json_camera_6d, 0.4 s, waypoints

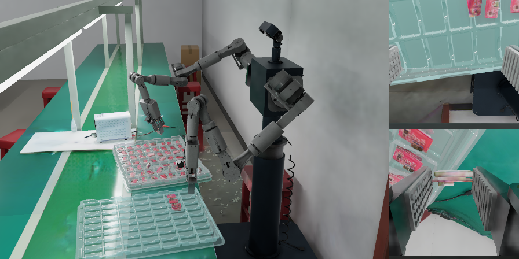R -197 1 2206, 25 77 59, -75 -23 62, 34. L -18 220 1520, -5 93 36, -10 -36 93, 81. Camera 841, 0 -94 -34
{"right": {"position": [-0.197, 0.001, 2.206], "rotation": [-0.611, 0.598, -0.519, -0.752, -0.234, 0.616], "gripper": 0.034}, "left": {"position": [-0.018, 0.220, 1.520], "rotation": [-0.994, -0.004, -0.113, -0.104, -0.364, 0.926], "gripper": 0.081}}

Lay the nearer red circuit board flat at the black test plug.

{"right": {"position": [-0.202, -0.003, 2.317], "rotation": [-0.546, 0.708, -0.448, -0.773, -0.220, 0.595], "gripper": 0.030}, "left": {"position": [-0.018, 0.220, 1.520], "rotation": [-0.994, -0.004, -0.113, -0.104, -0.364, 0.926], "gripper": 0.081}}
